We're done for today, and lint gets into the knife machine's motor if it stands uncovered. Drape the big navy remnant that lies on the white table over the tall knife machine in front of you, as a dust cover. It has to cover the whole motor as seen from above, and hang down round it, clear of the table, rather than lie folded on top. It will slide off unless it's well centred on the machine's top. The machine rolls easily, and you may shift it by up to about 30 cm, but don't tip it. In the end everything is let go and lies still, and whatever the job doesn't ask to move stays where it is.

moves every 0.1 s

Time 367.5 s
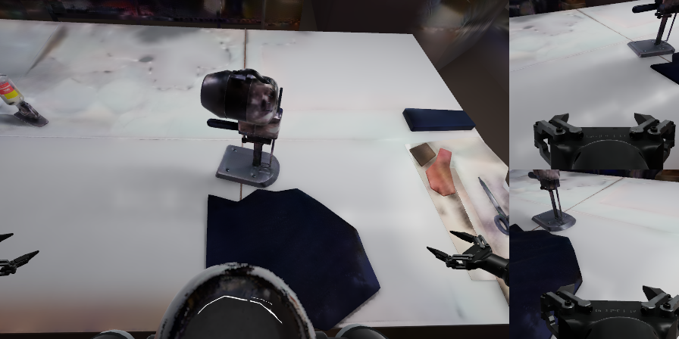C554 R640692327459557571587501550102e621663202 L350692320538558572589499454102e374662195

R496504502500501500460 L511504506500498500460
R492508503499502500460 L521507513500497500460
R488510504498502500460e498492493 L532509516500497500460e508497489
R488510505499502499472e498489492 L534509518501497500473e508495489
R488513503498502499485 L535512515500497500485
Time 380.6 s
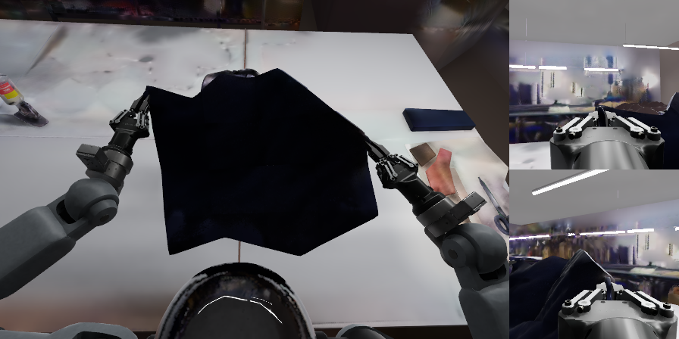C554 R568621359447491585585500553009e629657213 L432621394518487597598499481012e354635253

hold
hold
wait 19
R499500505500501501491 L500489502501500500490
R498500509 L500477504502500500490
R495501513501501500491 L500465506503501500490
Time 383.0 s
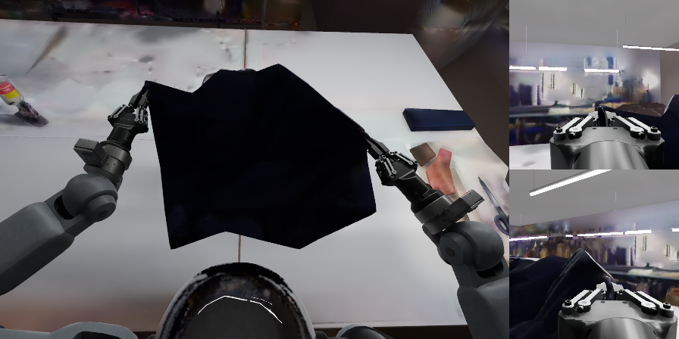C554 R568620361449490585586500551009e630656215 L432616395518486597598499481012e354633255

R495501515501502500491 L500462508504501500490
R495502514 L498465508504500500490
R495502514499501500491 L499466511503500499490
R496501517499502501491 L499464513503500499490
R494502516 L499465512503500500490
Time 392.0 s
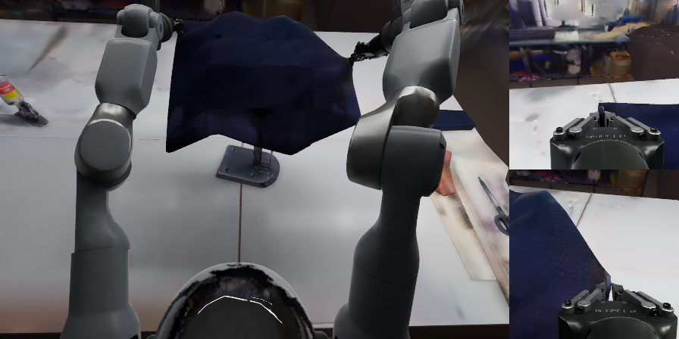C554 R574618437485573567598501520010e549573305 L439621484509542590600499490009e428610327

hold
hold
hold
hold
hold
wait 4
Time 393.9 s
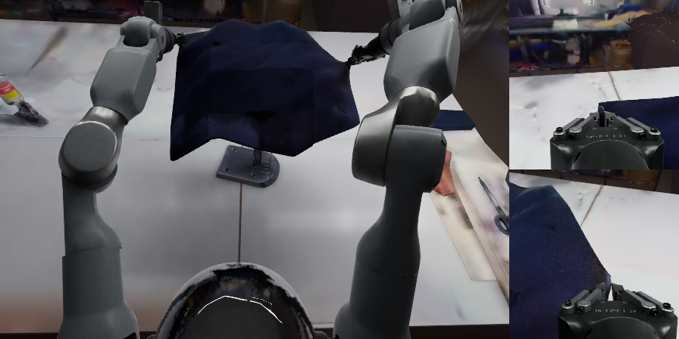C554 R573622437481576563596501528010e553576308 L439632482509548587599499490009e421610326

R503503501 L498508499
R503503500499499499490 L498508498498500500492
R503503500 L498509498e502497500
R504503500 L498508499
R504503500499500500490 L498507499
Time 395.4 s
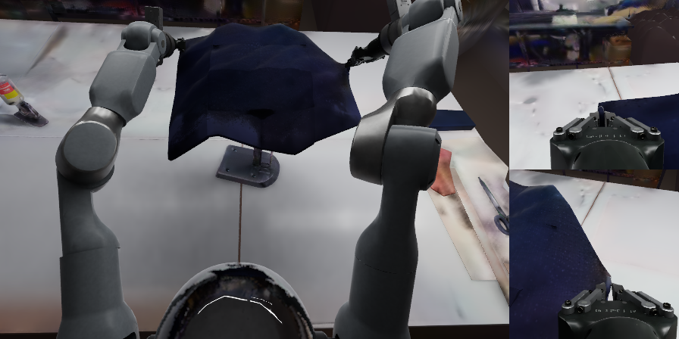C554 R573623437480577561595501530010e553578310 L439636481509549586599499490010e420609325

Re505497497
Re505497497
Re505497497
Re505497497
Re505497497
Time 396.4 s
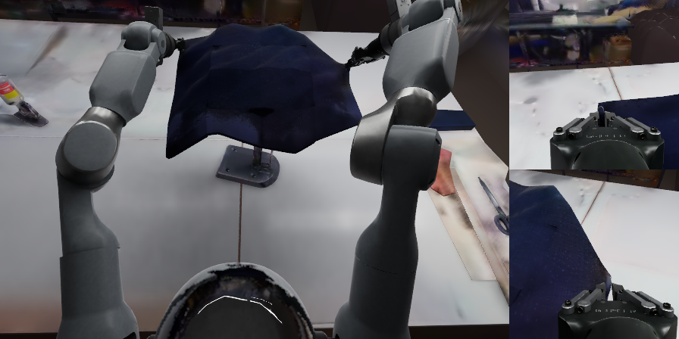C554 R573623437480577561595501530010e553578310 L438636481509550586599499490010e420609325

Re505497497
Re505497497
Re505497497
Re505497497
Re505497497
Re505497497
Re505497497
Re505497497
Re505497497
Re505497497
Re505497497
Re505497497
Re505497497
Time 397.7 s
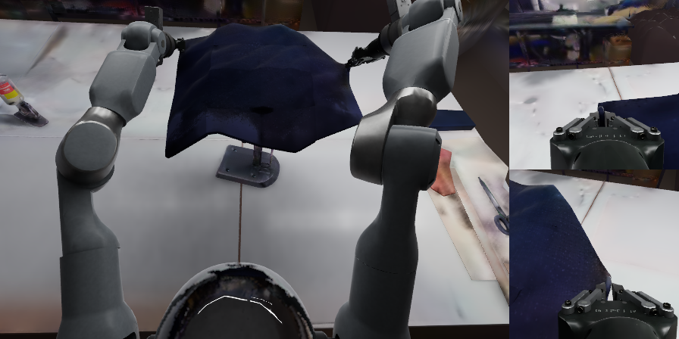C554 R573623437480577561595501530010e553578310 L438636481509550586599499490010e420609325

R500500500500500500540 L500500500499500500540
R500500500500500500540 L500500500499500500540
R498499500500499500533 L502500501500500500534
R494498500500499500513 L507502500500501500515
R495498501 L506502500
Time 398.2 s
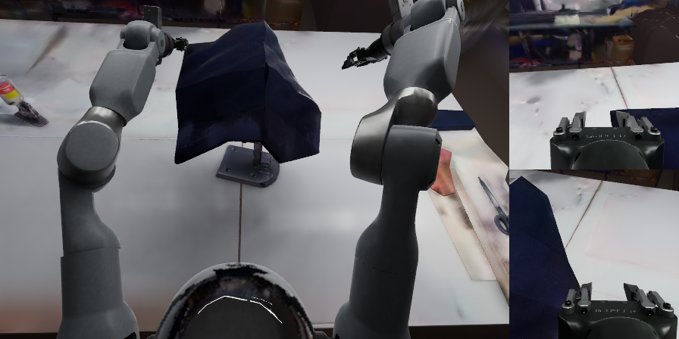C554 R575623437481577561596500529049e553578310 L437636481508550586600500491049e421609326

R496499501 L503501500
R498501500
Re503498498
Re503498498
hold
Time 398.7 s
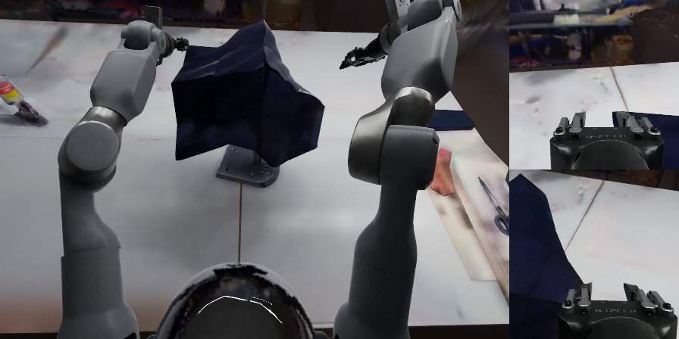C554 R574624437481577561595500530049e553578310 L437636481508550586600500491049e420608325

R508491493 L491494495
R513484487 L482487490
R522473480e515484482 L469478485
R526467475e517483480 L462474482
R528464473e516484480 L461474481
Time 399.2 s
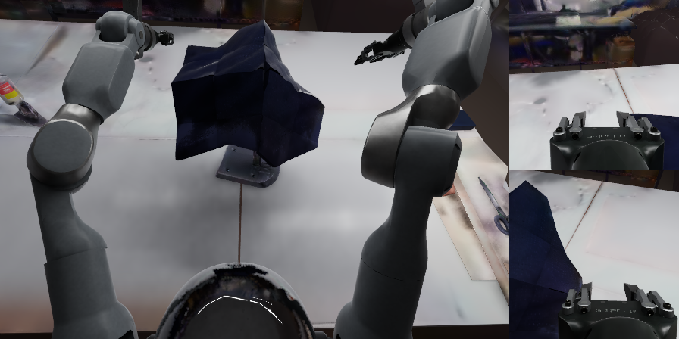C554 R582613428481577560595500530049e556574306 L425628475508550586600499491049e412604321

R528465473e516486482 L462474481
R517478485e511491488 L477485488
R506491496 L491495496e499494496
Re504498497 L502503500e504497500
Re504498497
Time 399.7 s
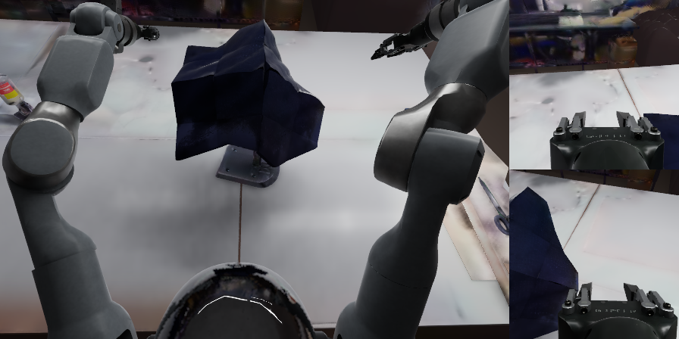C554 R587606422481577561595500530049e558571302 L417623472508550586600500491049e408600317

L500497500
L500498500
hold
hold
hold
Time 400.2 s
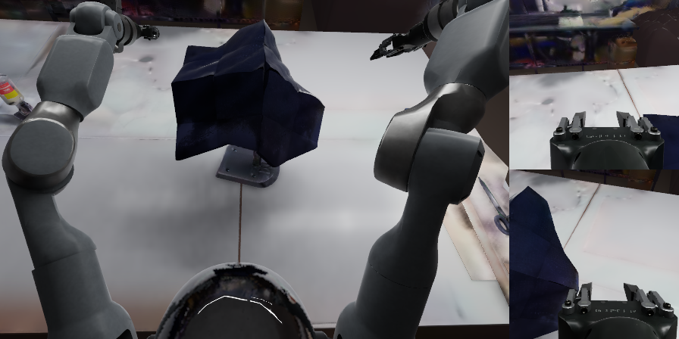C554 R587606422481577561595500530049e558571302 L417623472508550586600500491049e408600317

hold
hold
hold
hold
hold
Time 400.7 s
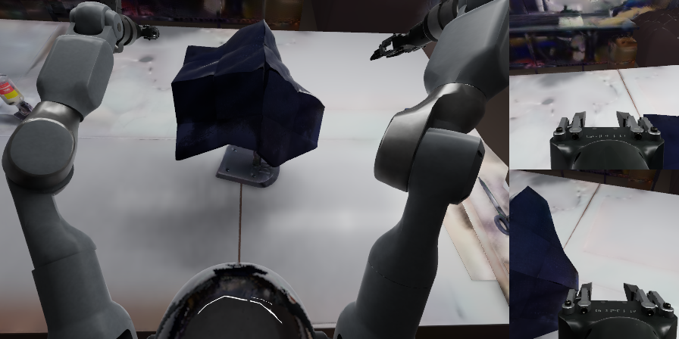C554 R587606422481577561595500530049e558571302 L417623472508550586600500491049e408600317

hold
hold
hold
hold
hold
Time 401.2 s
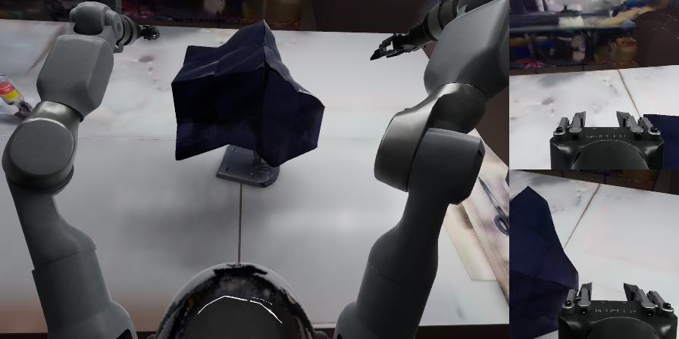C554 R587606422481577561595500530049e558571302 L417623472508550586600500491049e408600317

done
